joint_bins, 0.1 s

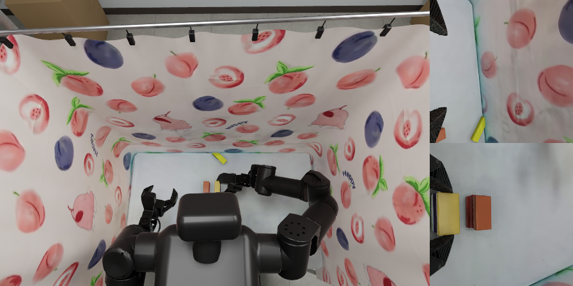R joints -47 -39 100 -89 -30 13 16, 292 -22 52, 2 62 -79, 100 -3 0, 60. L joints 58 8 5 -143 5 26 -5, 269 225 222, 80 -12 -59, -15 -99 1, 95. Camera 37 -31 1448, 34 2 -94, 0 -100 -2

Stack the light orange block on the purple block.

129 129 128 130 129 126 128 52 128 128 128 128 128 128 128 255
